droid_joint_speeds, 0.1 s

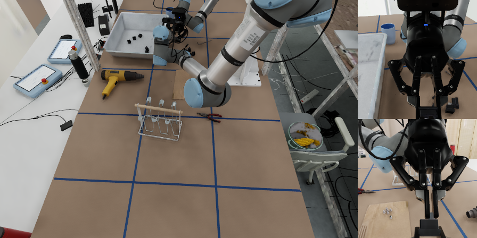R joints 34 -67 81 7 109 17, 440 -81 187, 19 90 -38, 98 -21 0, 26. L joints -39 -137 -72 -160 -136 2, 450 -55 210, -16 -76 -63, -98 21 0, 8. Camera 377 1111 1000, 2 -57 -82, -100 -3 0

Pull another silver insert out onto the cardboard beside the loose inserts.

[0.00, 0.00, 0.00, 0.00, 0.00, 0.00, 1.00, -0.06, 0.06, -0.09, 0.03, -0.06, -0.01, 1.00]
